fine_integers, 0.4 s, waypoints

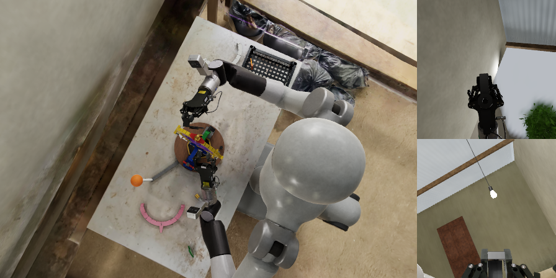R 398 -21 525, 4 86 51, 89 21 -42, 20. L 306 66 384, 44 -69 57, -89 -24 39, 29. Camera 256 127 1434, 6 -12 -99, -91 -42 0
39785,-2114,52517,-9475,-5270,-10073,1970,30563,6595,38445,10373,-2634,14994,2945

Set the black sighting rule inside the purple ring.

39383,-1530,53221,-9082,-5379,-9975,0,30563,6584,38457,10364,-2643,14986,3060
